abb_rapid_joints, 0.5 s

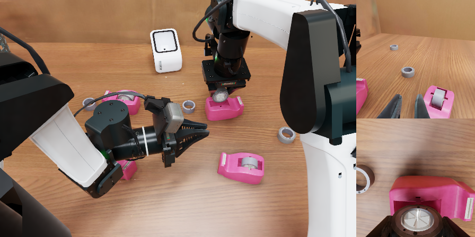R joints 16 128 110 -68 0 7, 442 -129 77, 11 2 -99, 15 -99 0, 41. L joints -33 115 31 82 43 1, 283 -72 125, 25 -97 -2, -97 -25 2, 13. Camera -22 -31 545, 63 1 -78, 2 -100 0
T_ROB_R: MoveAbsJ [15.9,128.2,110.3,-68.3,0.5,7.2], vmax, fine, tool0;
T_ROB_R: g_MoveTo 41.3;
T_ROB_L: MoveAbsJ [-32.6,115.5,30.6,81.6,42.5,1.0], vmax, fine, tool0;
T_ROB_L: g_MoveTo 13.4;

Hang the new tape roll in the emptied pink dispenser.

T_ROB_R: MoveAbsJ [15.6,128.2,108.5,-66.7,0.4,5.9], vmax, fine, tool0;
T_ROB_R: g_MoveTo 36.5;
T_ROB_L: MoveAbsJ [-32.6,115.5,30.6,81.6,42.5,1.1], vmax, fine, tool0;
T_ROB_L: g_MoveTo 12.2;
